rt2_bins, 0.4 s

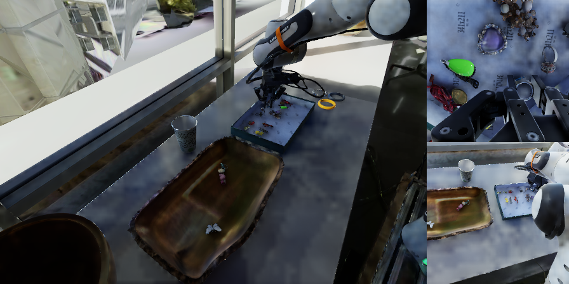R 656 -222 17, 0 0 -100, 65 76 0, 24. Camera 203 568 574, 54 -53 -66, -72 -69 -4

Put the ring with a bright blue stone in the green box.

0 129 127 127 128 128 128 147
